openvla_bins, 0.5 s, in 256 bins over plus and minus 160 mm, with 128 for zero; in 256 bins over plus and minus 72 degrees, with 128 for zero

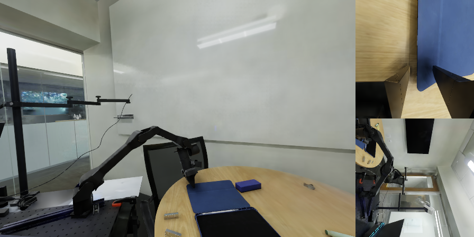R 80 360 766, 29 92 -25, 9 -29 -95, 39. Camera 436, -4 -100 -7

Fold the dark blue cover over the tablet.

129 122 115 128 128 128 116
